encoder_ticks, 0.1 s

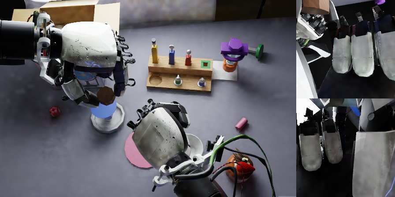R joints -39 -81 35 -130 -64 12, 392 -4 110, 38 20 -90, -63 -66 -41, 26, tips 40 97 68, 43 45 73, 22 73 5, 37 71 -9, 48 71 -25. L joints 1 -59 79 114 -56 -48, 415 113 202, -69 -33 -64, 40 -91 3, 29, tips 45 -98 70, 44 -43 73, 22 -72 11, 34 -72 -3, 47 -70 -18. Camera 136 -7 712, 47 7 -88, 1 -100 -8
1600,1130,2445,569,1322,2180,26,40,97,68,43,45,73,22,73,5,37,71,-9,48,71,-25,2058,1381,2952,3341,1409,1507,29,45,-98,70,44,-43,73,22,-72,11,34,-72,-3,47,-70,-18

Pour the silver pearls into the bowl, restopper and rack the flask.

1584,1096,2460,553,1320,2079,18,40,97,67,43,45,73,22,73,5,37,71,-9,48,71,-25,2058,1381,2952,3341,1409,1507,16,45,-98,70,44,-43,73,22,-72,11,34,-72,-3,47,-70,-18
